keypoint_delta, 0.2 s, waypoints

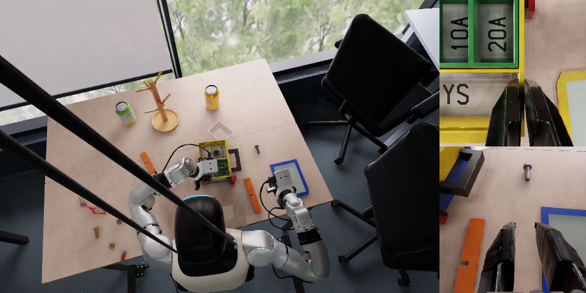R 177 941 352, -27 54 80, 95 1 32, 18. L -62 980 366, 49 87 5, 12 -1 -99, 4. Camera 1041, -2 89 46, 100 2 0

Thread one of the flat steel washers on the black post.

R500500500496500499504500502 L490487503499501493503501484
